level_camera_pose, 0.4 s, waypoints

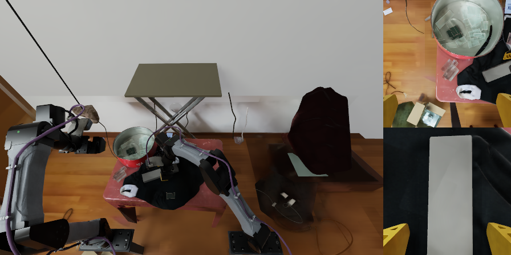R -177 795 391, -46 87 -19, -36 2 93, 72. L -415 531 370, 2 89 46, 100 -2 -2, 93. Camera 830, -1 75 66, 100 2 0
R456699348454587481464502593072 L396633343502589546600498498093

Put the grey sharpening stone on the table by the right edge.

R456700348454587483466501594072
